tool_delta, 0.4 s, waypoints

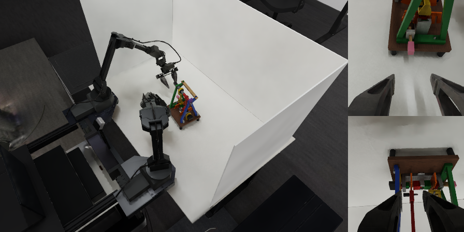R -33 1061 794, 43 87 25, -49 0 87, 27. L -14 1124 1053, 39 65 -65, -86 0 -51, 49. Camera 1231, 0 81 58, 100 0 0

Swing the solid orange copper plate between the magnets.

R500503497499500499501 L500500500500500500501
